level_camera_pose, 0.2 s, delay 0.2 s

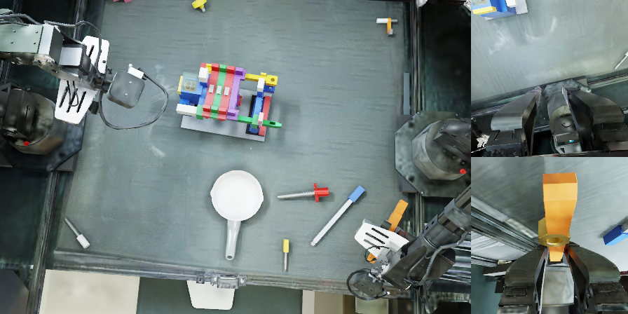R 350 992 70, 27 86 43, -85 0 53, 18. L -253 779 295, 6 100 -1, -28 1 -96, 26. Camera 1031, 0 97 23, 100 0 0
R588748268527586543415500553018 L437695324506600499472501404026

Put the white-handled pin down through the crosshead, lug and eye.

R576723272520596521428499570000 L444704298489599501453495412026
